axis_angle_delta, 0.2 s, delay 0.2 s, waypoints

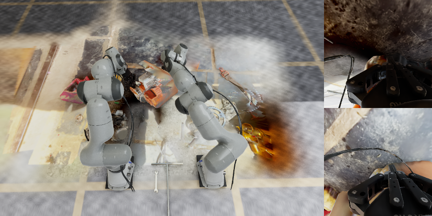R 720 -8 43, -9 40 -91, -66 -71 -25, 0. L 613 237 74, -31 -39 -87, 80 -61 -1, 0. Camera -193 16 1232, 46 0 -89, -2 -100 -1

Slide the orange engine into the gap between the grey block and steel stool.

right position: -1.0 0.8 0.1; rotation: 0.45 0.85 0.30 0.7
left position: -1.2 -0.8 0.3; rotation: -0.75 0.65 -0.14 1.2; gripper: 0.0
